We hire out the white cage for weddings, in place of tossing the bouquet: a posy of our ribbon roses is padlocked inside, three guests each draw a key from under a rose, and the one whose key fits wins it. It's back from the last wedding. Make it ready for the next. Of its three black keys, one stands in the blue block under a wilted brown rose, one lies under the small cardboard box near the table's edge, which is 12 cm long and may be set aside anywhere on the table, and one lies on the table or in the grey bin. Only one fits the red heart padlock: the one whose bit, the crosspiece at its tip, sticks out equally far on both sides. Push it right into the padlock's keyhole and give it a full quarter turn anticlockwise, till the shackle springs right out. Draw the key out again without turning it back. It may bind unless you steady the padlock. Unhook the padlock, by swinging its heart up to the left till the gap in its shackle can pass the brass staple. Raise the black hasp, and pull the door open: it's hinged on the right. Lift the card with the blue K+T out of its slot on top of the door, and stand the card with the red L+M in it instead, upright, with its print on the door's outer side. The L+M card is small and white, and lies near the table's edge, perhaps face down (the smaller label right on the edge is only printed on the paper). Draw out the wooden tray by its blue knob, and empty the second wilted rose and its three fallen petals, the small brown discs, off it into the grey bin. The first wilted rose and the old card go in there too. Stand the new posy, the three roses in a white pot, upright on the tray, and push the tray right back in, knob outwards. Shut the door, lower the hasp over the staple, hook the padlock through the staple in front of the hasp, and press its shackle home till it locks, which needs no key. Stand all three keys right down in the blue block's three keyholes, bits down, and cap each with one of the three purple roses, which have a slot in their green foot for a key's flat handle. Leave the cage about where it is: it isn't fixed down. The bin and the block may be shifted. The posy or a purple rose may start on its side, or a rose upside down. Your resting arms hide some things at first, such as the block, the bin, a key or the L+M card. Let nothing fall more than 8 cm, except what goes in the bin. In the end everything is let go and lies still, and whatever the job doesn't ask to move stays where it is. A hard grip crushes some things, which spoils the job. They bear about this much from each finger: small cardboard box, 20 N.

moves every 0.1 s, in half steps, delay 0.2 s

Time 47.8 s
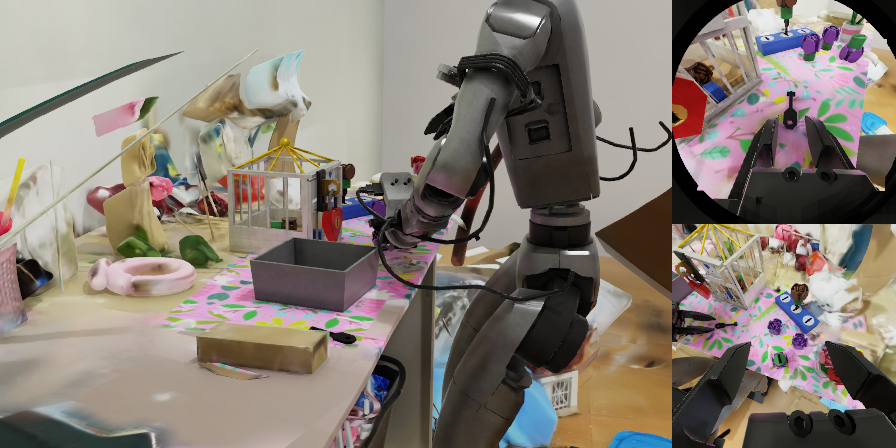C513 R544552629420560492492503600082e601538596 L522586578479542588597500523029e536542500

L494518510
L495514505
L494508501500500500471
L496506499500500500470
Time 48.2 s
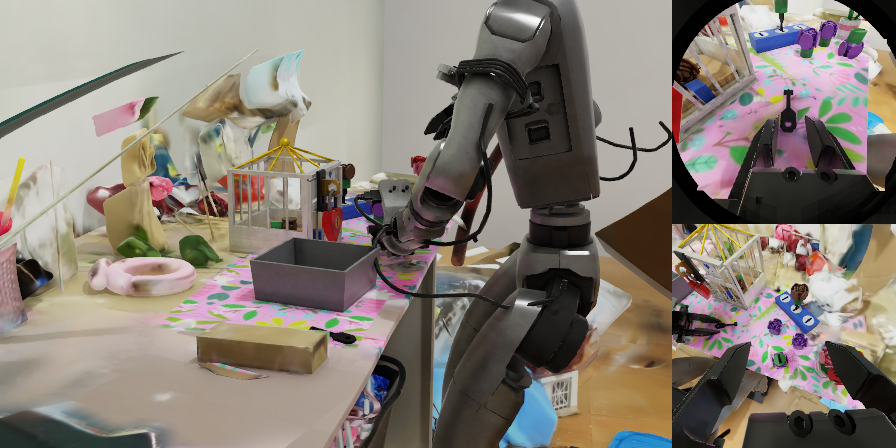C513 R544552629420560492492503600082e601538596 L522589580482541589598500520029e536543503

L495504497498500500482
L496504499498498500483
L498504498496498501483
L498504498
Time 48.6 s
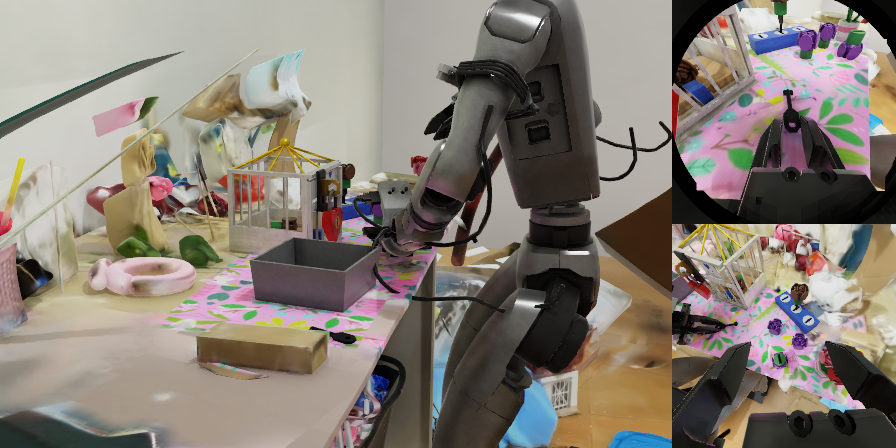C513 R544552629420560492492503600082e601538596 L521589581483540590598500519018e537544504

L498506498
L497504497
L498504498
L500504498
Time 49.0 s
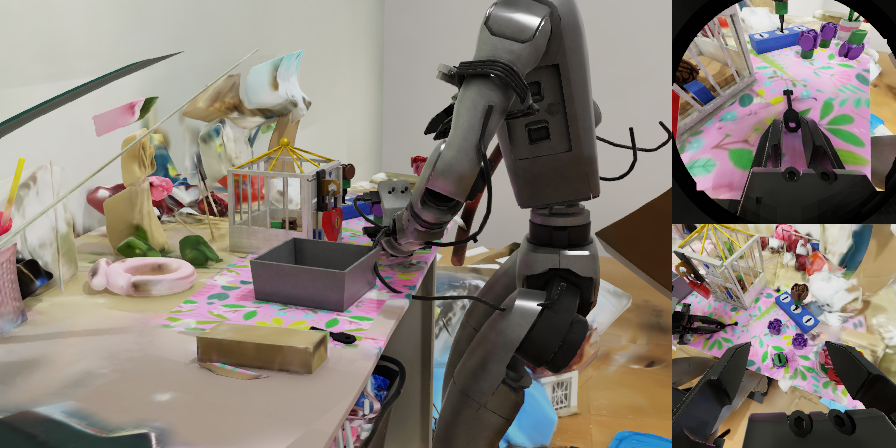C513 R544552629420560492492503600082e601538596 L521589581482540590598500520018e537544504

L498504498
L500504498
L499504496
L497504497
L498504498
L500506498
L500506498
L498504498
L498504498498500500514
L500504498498500498507
L500506498
L500506498
L497504497
L498504498
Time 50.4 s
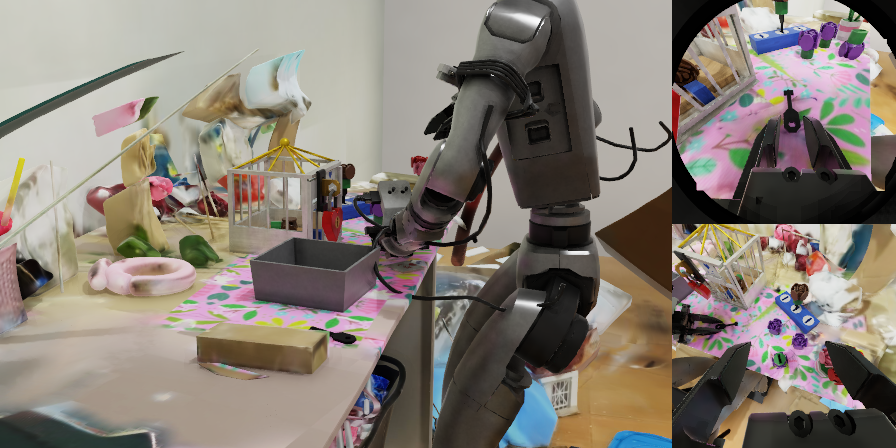C513 R544552629420560492492503600082e601538596 L521589581482540590598500520025e537544504

L498504498
L498504498496494499500
L496504501494488499500
L497504503491484498500
L498504502493486497500
L500504500495490497475
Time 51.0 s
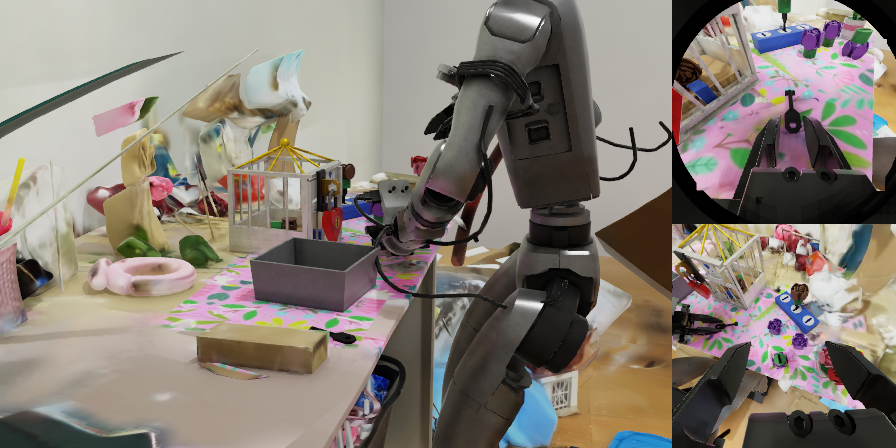C513 R544552629420560492492503600082e601538596 L521589581480541589598501522025e537544504

L500504498498494498475
L500504500498498498483
L500504500498498498483
L500504498498500498484
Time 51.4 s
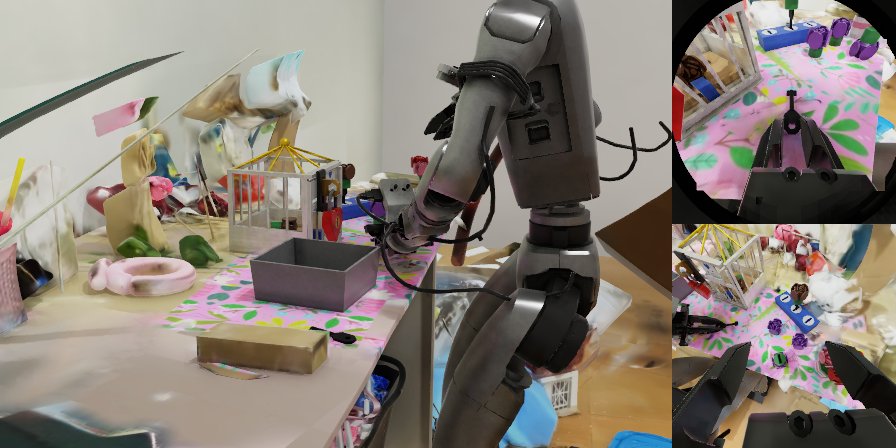C513 R544552629420560492492503600082e601538596 L521589581474543587596501528017e537544504

L500504498
hold
hold
hold
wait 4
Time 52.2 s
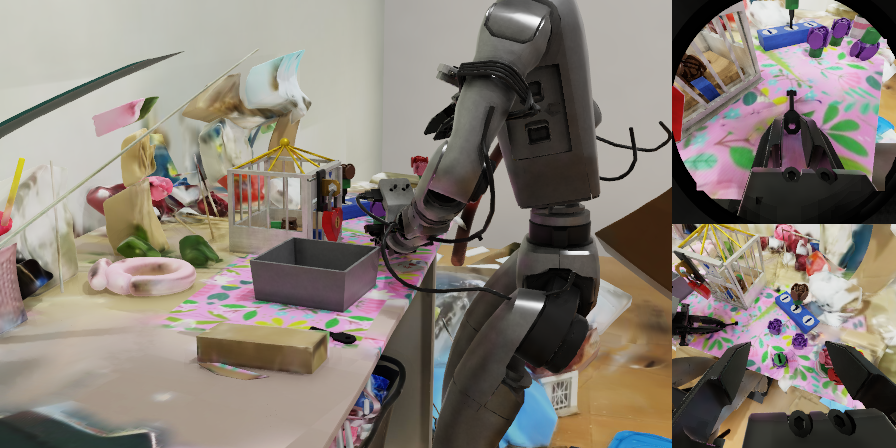C513 R544552629420560492492503600082e601538596 L520589581474543586596501528017e537544504

hold
L503490497
L507476496
L505462478492496512490
Re518486506 L500448465489494523490
R494502491500498500500e521486503 L490446445479498544490
